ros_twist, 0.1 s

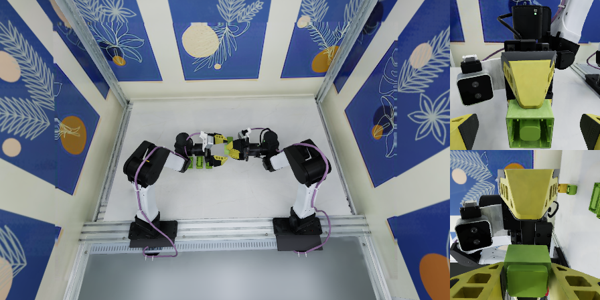R 301 -19 165, 2 100 0, -2 0 -100, 31. L 304 -11 165, -2 -100 1, -100 2 1, 85. Camera -167 -5 965, 51 0 -86, -2 -100 -1

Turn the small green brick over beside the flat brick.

right_twist: {linear: {x: 0.000, y: 0.000, z: 0.000}, angular: {x: 0.00, y: 0.00, z: 0.00}}
right_gripper: {position: 0.000}
left_twist: {linear: {x: 0.000, y: 0.000, z: 0.000}, angular: {x: 0.00, y: 0.00, z: 0.00}}
left_gripper: {position: 0.081}
